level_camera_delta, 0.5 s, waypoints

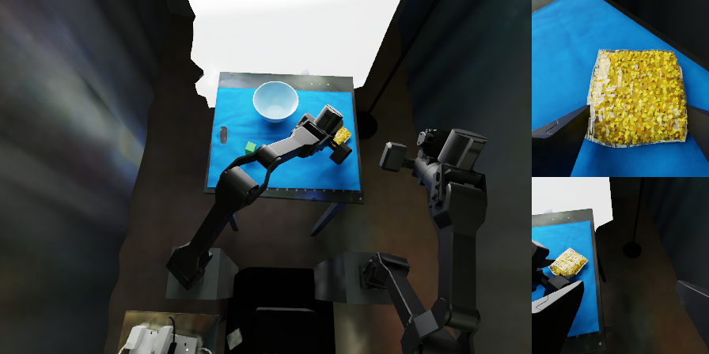R 377 646 320, 15 68 72, 98 0 -20, 86. L 224 863 480, 47 74 47, 70 1 -71, 77. Camera 878, 1 93 36, 100 -1 0

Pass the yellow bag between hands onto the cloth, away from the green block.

R500500500500500500501 L500500500500500500509
